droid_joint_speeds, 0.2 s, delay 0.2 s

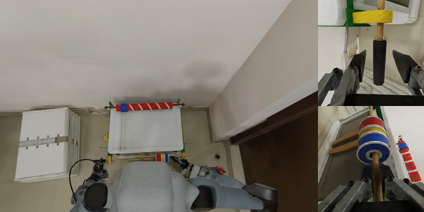R joints -81 18 -26 101 -57 16 47, 198 -132 270, 46 87 -17, 34 1 94, 10. L joints 147 -69 -57 -131 55 -6 8, 167 346 274, 71 -5 -71, -71 -4 -71, 45. Camera 65 -25 1568, 37 -1 -93, 0 -100 2

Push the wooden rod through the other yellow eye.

[0.00, -0.05, 0.01, -0.04, 0.00, 0.04, 0.07, 1.00, 0.00, 0.00, 0.00, 0.00, 0.00, 0.00, 0.00, 0.55]
